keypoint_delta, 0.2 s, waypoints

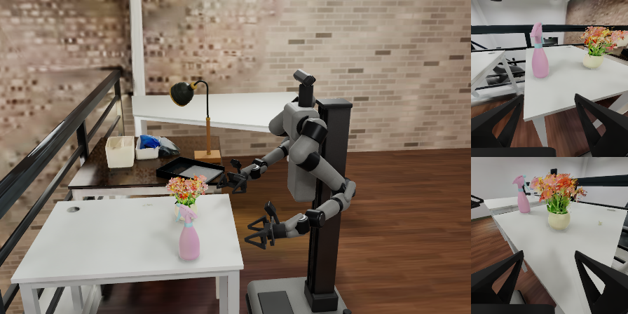R -43 821 1818, -60 17 -78, -79 0 61, 89. L 50 795 1376, -97 18 15, 15 0 99, 89. Base. Camera 887, 0 34 94, 100 0 0

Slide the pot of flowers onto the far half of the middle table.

R500500500496500503504500497 L500500500499500496500500505 B510502500
